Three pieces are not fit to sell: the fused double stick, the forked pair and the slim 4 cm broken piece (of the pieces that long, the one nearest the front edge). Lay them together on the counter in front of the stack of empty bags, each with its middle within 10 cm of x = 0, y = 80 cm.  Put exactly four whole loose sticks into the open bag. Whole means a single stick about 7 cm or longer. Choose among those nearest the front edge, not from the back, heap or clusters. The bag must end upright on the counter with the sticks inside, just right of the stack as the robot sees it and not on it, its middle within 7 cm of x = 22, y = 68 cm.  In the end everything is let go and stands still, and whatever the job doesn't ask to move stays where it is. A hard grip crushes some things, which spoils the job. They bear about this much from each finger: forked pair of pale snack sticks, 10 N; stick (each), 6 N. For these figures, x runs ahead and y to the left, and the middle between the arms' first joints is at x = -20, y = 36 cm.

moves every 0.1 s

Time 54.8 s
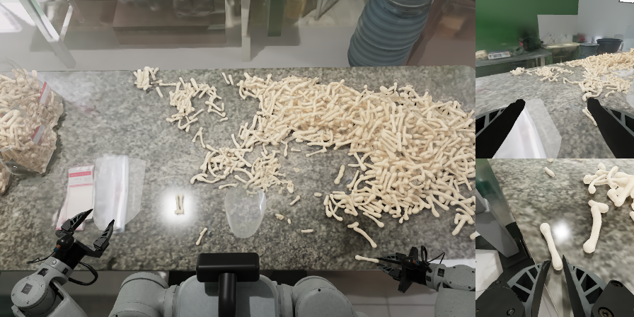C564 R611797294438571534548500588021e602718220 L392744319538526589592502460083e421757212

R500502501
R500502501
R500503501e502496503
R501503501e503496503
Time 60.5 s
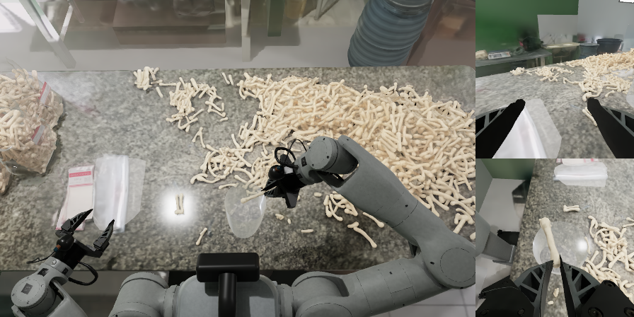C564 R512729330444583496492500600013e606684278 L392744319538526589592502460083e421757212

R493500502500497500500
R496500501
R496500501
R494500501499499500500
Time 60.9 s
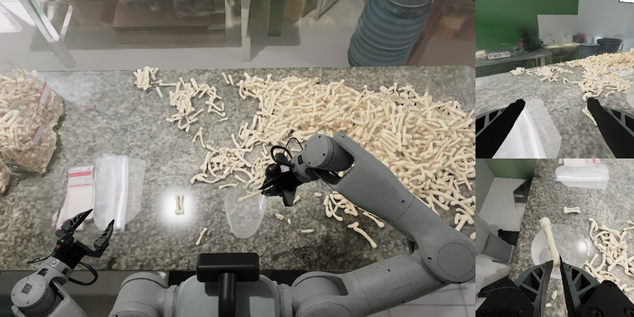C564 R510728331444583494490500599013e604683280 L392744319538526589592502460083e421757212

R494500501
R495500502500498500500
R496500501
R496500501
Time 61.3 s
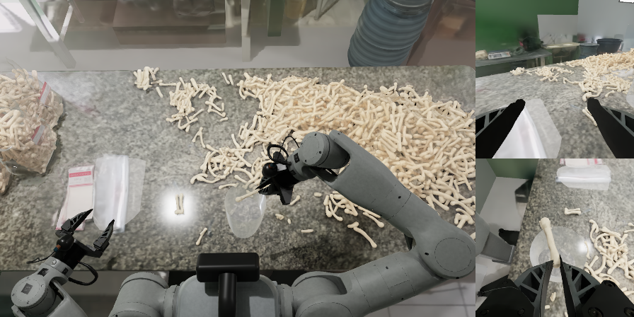C564 R508728331444583494488500599013e603682282 L392744319538526589592502460083e421757212

R496500501
R496501501500499500500
R497501500
R497500500499499500500
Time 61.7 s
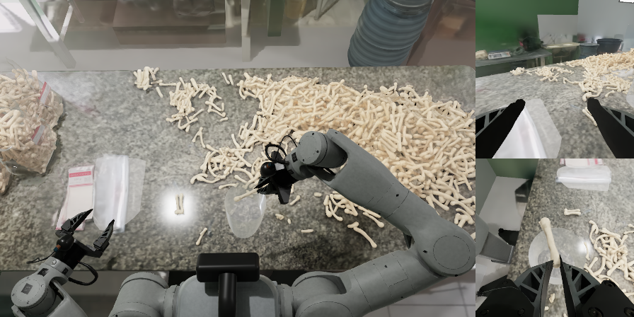C564 R507729332444583493488500599013e602681283 L392744319538526589592502460083e421757212

R496500500e496494504
R496500500500498500500
R498500501
R498500501
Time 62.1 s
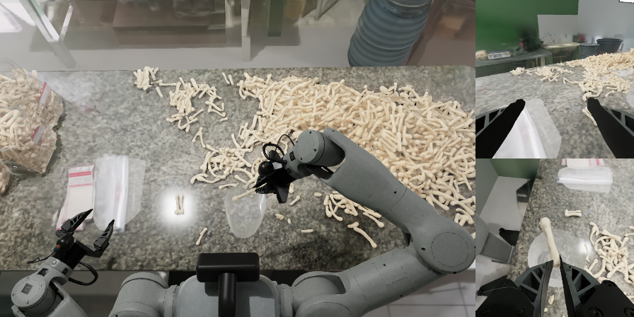C564 R506729332444583492486500599013e601679284 L392744319538526589592502460083e421757212

R497500501
R497500501
R497500500499499499500
R497500500
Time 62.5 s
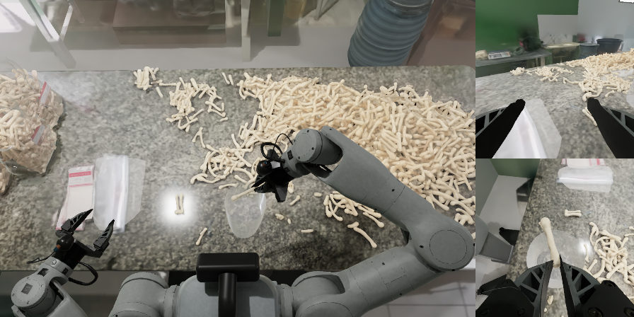C564 R505728333445583492485500599013e600679285 L392744319538526589592502460083e421757212

R498500500
hold
hold
R499501498
R499501498
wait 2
R500506500501497497500
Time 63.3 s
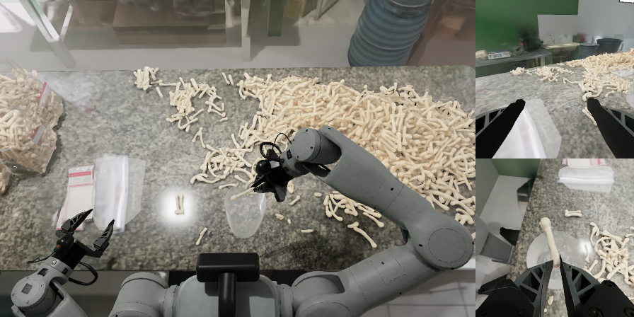C564 R505729333446584491484500599013e600678286 L392744319538526589592502460083e421757212

R500512501502494493500
R500515503501494492500
R501511503501496494500
R501511502501496494500
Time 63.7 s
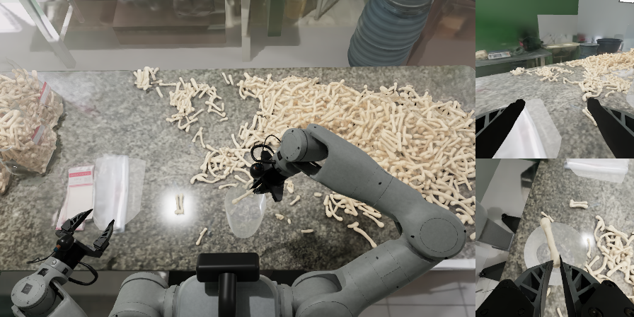C564 R505734333455589489477500597013e596675290 L392744319538526589592502460083e421757212

R501513502502495493500
R501515503502494492500
R501511503501496493500
R501511502501496494500
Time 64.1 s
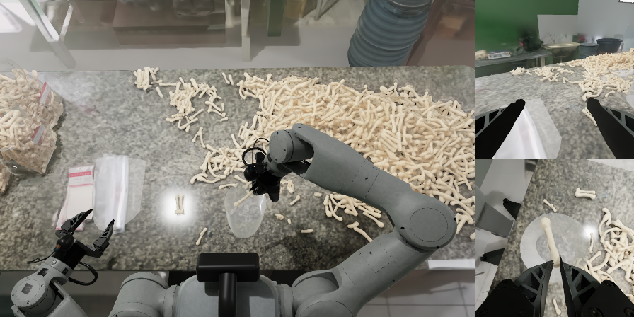C564 R505739334466593489469500595013e591672295 L392744319538526589592502460083e421757212

R501514502502495493500
R501515502503495492500
R501513502502495493500
R500513501502496494500
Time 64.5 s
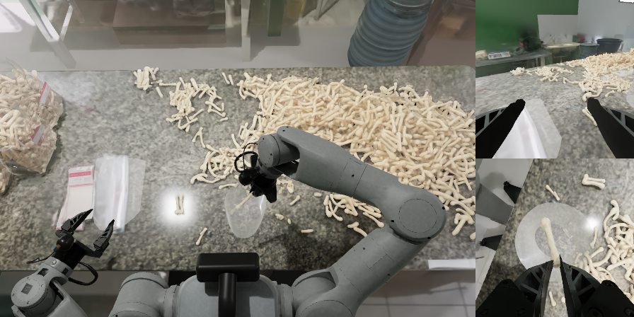C564 R505744335476597490463500593013e586670298 L392744319538526589592502460083e421757212

R500514501503496494500
R499515500503496494500
R499516499502496494500
R500513499502497494500
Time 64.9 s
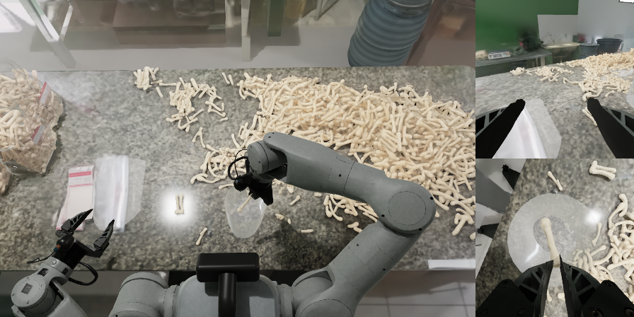C564 R505750335485599493458500591013e582668301 L392744319538526589592502460083e421757212

R500513499502498495500
R499514498502498496500
R499515497501498496500
R498515498501498496500
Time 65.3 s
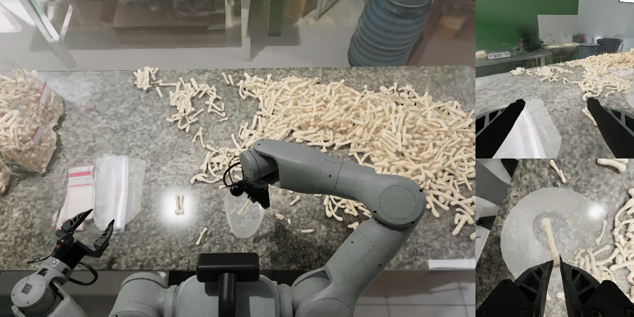C564 R504755334491599495455500589013e579668304 L392744319538526589592502460083e421757212

R498515499502499497500
R499515498502499497500
R499515497501498496500
R499509498500499497500
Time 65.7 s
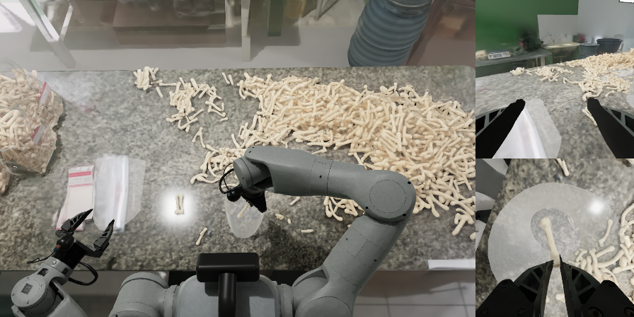C564 R503761334496600498453500588013e575668307 L392744319538526589592502460083e421757212

R500510499
R500513501501500499500
R500515499
R499513498
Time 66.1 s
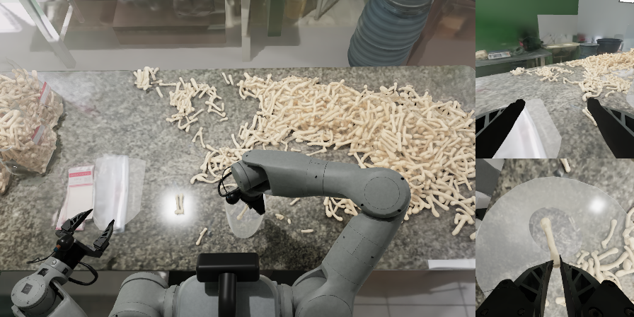C564 R502766333497600498453500588013e573670309 L392744319538526589592502460083e421757212

R500512499500499499500
R500511499
R500510499
R500509500501500499500
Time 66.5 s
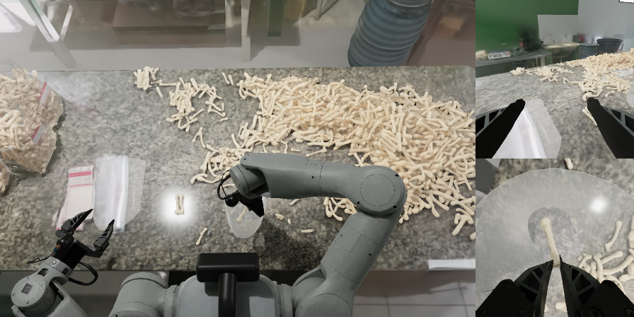C564 R502770333498600499453500588013e572672310 L392744319538526589592502460083e421757212

R500509500e494498503
R500508499e494497502
R501504500
R500503501
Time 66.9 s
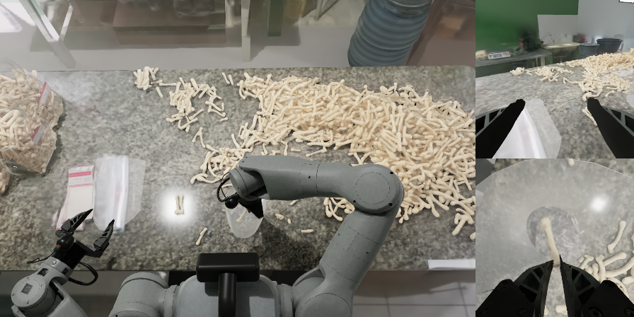C564 R502772333499600499453500588013e571671311 L392744319538526589592502460083e421757212

R500504500
R500505500
R500505500500499499500
R500505500
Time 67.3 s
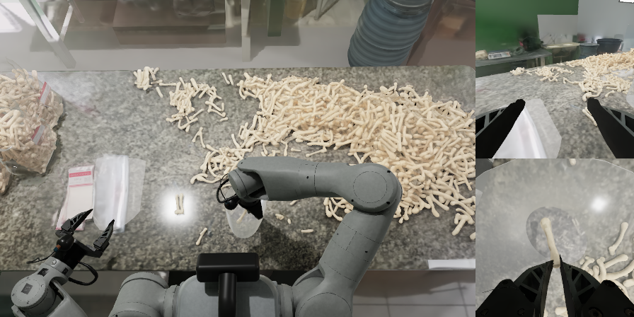C564 R502774333499600499452500588013e570672312 L392744319538526589592502460083e421757212

R501504501
R501504502
R500503501
R500503501
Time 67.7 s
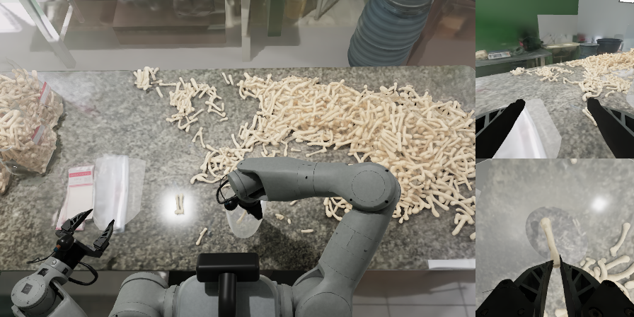C564 R501775333499600499452500587013e569672312 L392744319538526589592502460083e421757212

R501503501
R501504501e495496500
R500504501e495495500
R501502502
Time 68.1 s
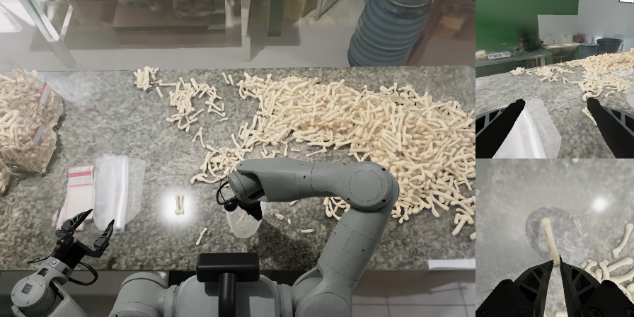C564 R501777332499600499452501587013e568672313 L392744319538526589592502460083e421757212

R501502502
R500502502
R500503501
R500503501
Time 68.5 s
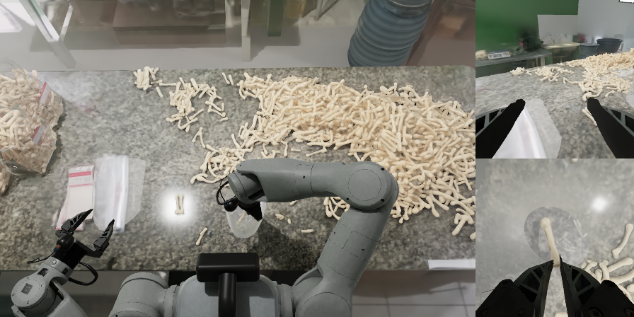C564 R501777332499600499452500587013e568672313 L392744319538526589592502460083e421757212

R501502501501500499521
R501501502501500499521
R500500501500500500511
hold
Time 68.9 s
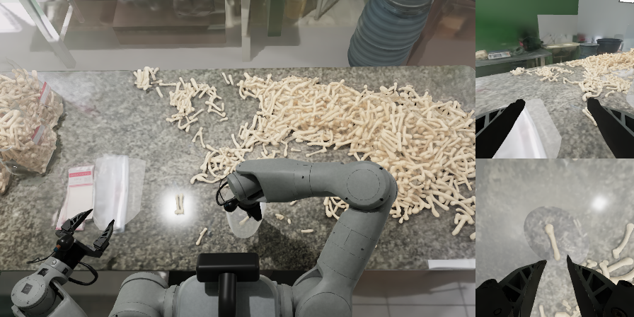C564 R501778332500600500451500587032e568672313 L392744319538526589592502460083e421757212

hold
hold
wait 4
R500486500498500504500
R500472500496500508500
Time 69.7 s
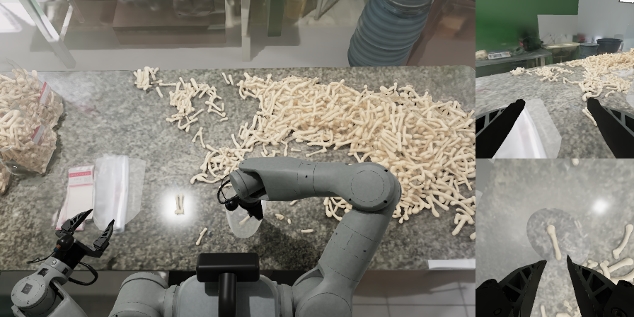C564 R502774332496600496451501587032e571671311 L392744319538526589592502460083e421757212

R500458502495501512500
R500451501494502514500
R504456503494505515500
R508465502494507516500
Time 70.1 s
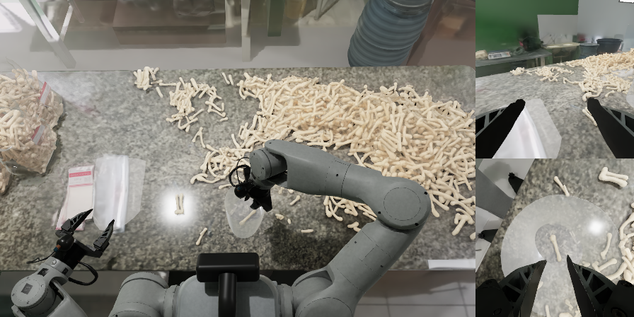C564 R503757331475596486455501589032e584671301 L392744319538526589592502460083e421757212

R512473500494509515500
R513476499495510515500
R513484498497508512500e528520476
R513492497498505508500
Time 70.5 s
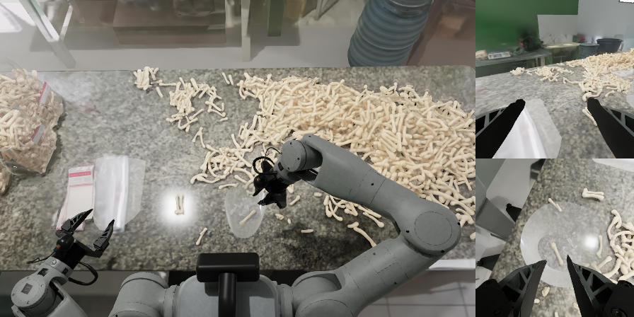C564 R508749331456588485467500594032e597678290 L392744319538526589592502460083e421757212

R511494497497504507500
R511495498497505508500
R513498498498505506500
R513501497499504504500
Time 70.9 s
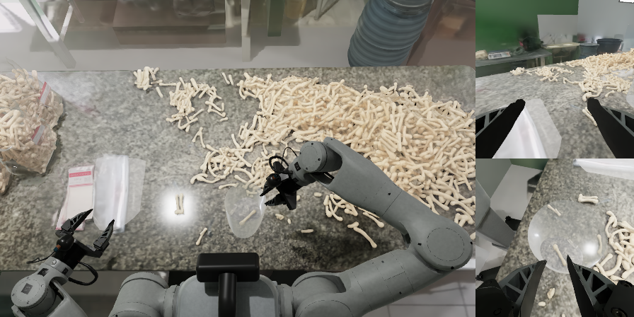C564 R514747331446583485473500596032e603684283 L392744319538526589592502460083e421757212

R512502498500503504500
R513502498499503505500
R514502498499503504500
R514502498499504504500
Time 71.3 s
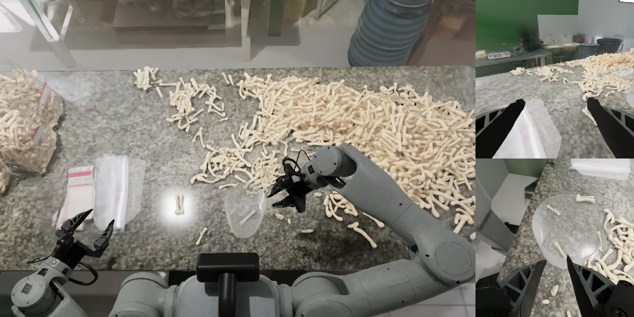C564 R520748330441579487478500598032e607689277 L392744319538526589592502460083e421757212

R511501499499503504500
R510503499500503503500
R512504499500503502500
R513504498500503502500
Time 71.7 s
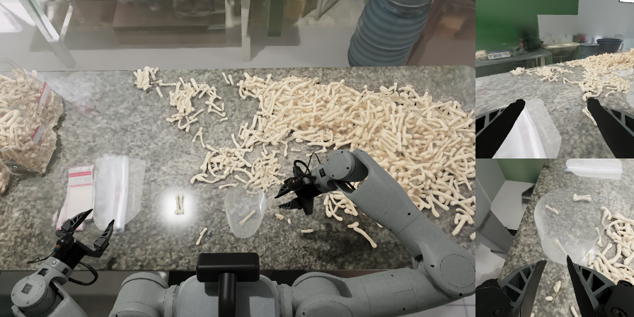C564 R525750330437577489483500598032e610694271 L392744319538526589592502460083e421757212

R513503499500503502500
R512503498500503502500
R513503499500504502500
R513503499500504503500
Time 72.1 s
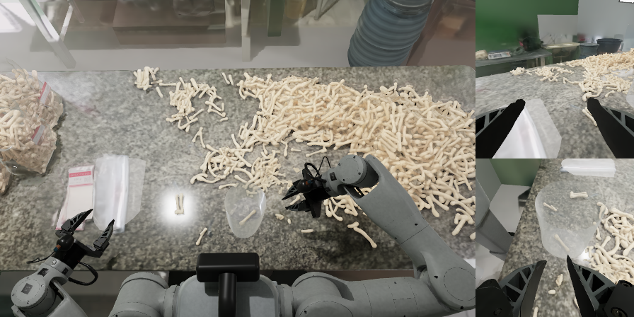C564 R530751329434575492488500599032e611699265 L392744319538526589592502460083e421757212

R511503499500503503500
R512504500500503501500
R513505499500503501500
R513505499500503501500
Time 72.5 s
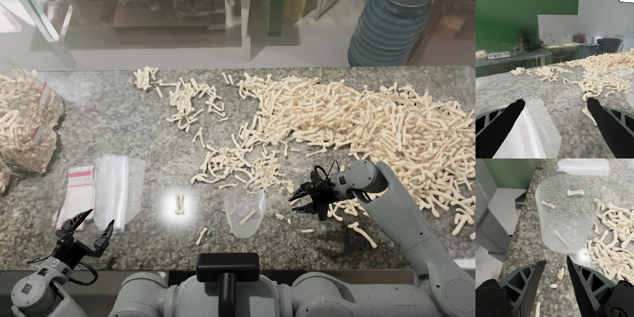C564 R535753329432573495492500600032e612703260 L392744319538526589592502460083e421757212

R513505500500504501500
R512504500500504501500
R513505499500503501500
R513505499500503501500
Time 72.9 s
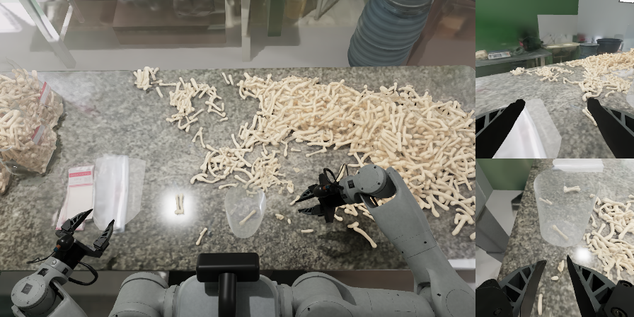C564 R541755328431572498497500600032e612707255 L392744319538526589592502460083e421757212

R512505499500504501500
R511505499500503501500
R512504499500503501500
R513505500500504501500
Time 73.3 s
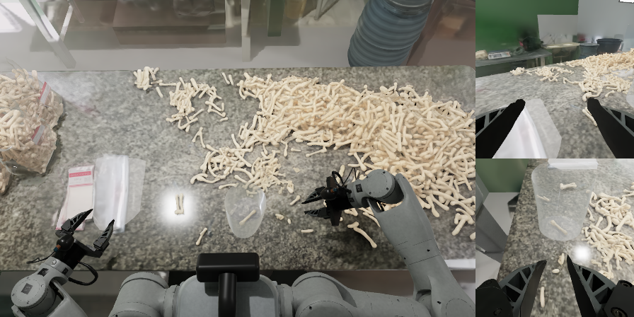C564 R546757328430571501502500600032e612711250 L392744319538526589592502460083e421757212

R513505500500504501500
R513505499500503501500
R514505499500503501500
R514506499500504501500
